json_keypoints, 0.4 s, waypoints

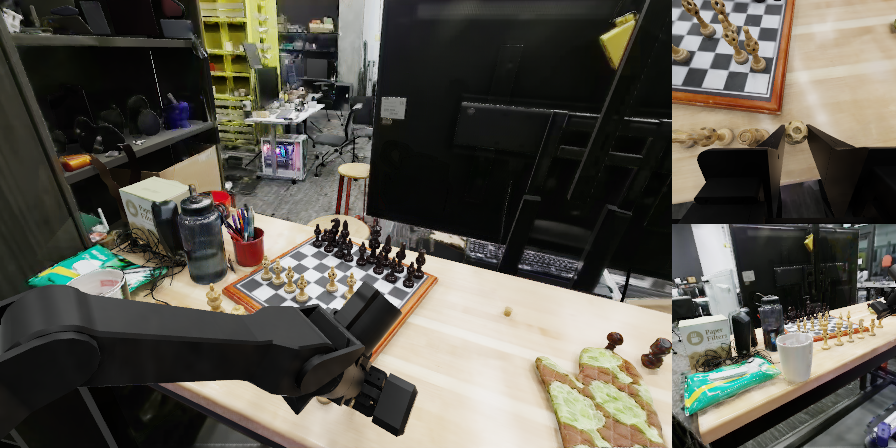R 329 -142 70, 56 -8 -82, -14 -99 0, 20. Camera 13 -218 524, 82 31 -48, 38 -93 4
{"arm": {"points": [261.3, -132.0, 169.0, 332.0, -122.0, 70.5, 326.2, -161.6, 70.4]}}

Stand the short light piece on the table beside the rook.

{"arm": {"points": [251.1, -140.7, 142.7, 320.0, -141.6, 43.9, 316.9, -161.3, 43.9]}}
